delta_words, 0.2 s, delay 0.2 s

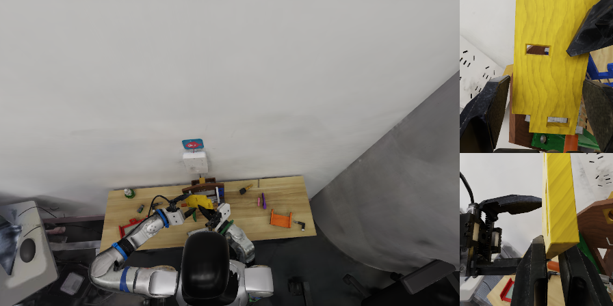R -92 933 216, -75 0 66, 57 50 65, 8. L -129 935 232, 75 31 59, 33 60 -73, 54. Camera 1205, 2 90 43, 100 -2 0

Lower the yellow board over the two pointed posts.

R right 0 tipaway 0 close 8 L right 0 close 35
